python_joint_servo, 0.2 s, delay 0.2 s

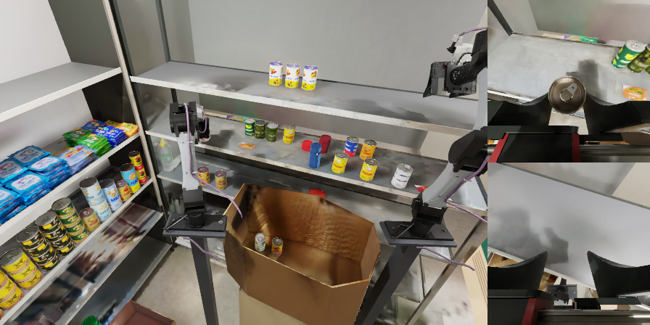R joints -17 75 116 -75 -14 -9, 275 -446 416, 84 -1 -55, -1 -100 0, 87. L joints 13 118 61 43 22 4, 545 466 89, 96 -16 -22, -16 -99 2, 58. Camera -650 189 779, 80 4 -60, 5 -100 0
right.servo_j([-0.293, 1.307, 2.022, -1.310, -0.237, -0.161])
right.gripper.move(0.087)
left.servo_j([0.235, 2.057, 1.064, 0.754, 0.382, 0.070])
left.gripper.move(0.058)

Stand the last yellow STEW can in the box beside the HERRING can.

left.servo_j([0.076, 1.679, 0.698, 0.817, 0.155, 0.019])
left.gripper.move(0.017)
